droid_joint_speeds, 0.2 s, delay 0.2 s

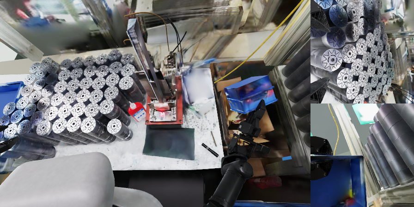R joints -4 -5 -32 -62 -112 27 39, 500 -508 131, 87 -38 31, 44 30 -85, 7. L joints 35 37 79 -119 15 50 -90, 261 560 331, 71 -39 -58, -46 -89 3, 92. Camera 153 -203 905, 38 22 -90, 10 -97 -20

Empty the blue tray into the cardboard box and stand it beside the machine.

[0.12, -0.17, 0.04, -0.18, 0.05, 0.12, -0.28, 1.00, 0.00, 0.00, 0.00, 0.00, 0.00, 0.00, 0.00, 0.00]
